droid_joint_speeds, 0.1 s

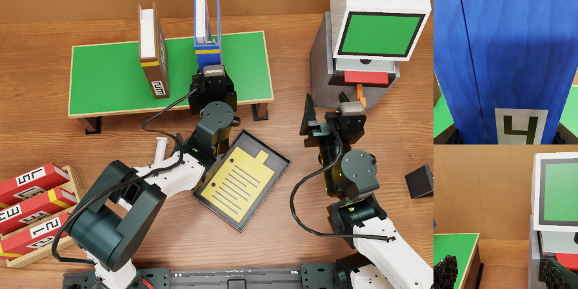R joints 17 60 17 42 14 0, 343 -194 256, 100 3 0, 3 -100 -1, 66. L joints -38 107 50 48 -38 -7, 448 37 200, 99 2 -12, 3 -100 3, 48. Camera 16 22 931, 34 1 -94, -3 -100 -2

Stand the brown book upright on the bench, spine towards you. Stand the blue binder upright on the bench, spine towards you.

[0.03, -0.02, -0.01, -0.01, 0.02, 0.00, 0.32, 0.00, 0.00, 0.02, 0.00, -0.01, 0.00, 0.94]
